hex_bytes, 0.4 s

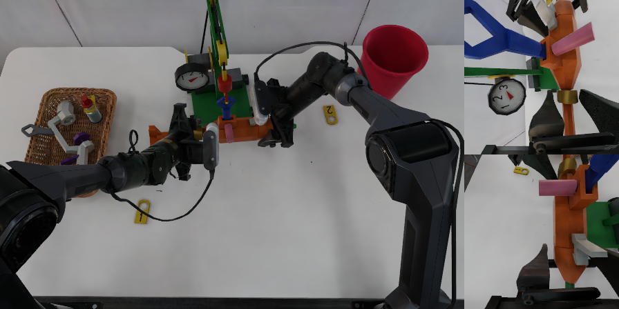R 54 751 423, -53 85 -6, -15 -2 99, 74. L -92 732 398, 31 66 68, 1 72 -70, 51. Camera 853, -1 90 43, 100 2 0

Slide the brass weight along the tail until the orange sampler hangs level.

8058057F88008008004128038038058008008007E0
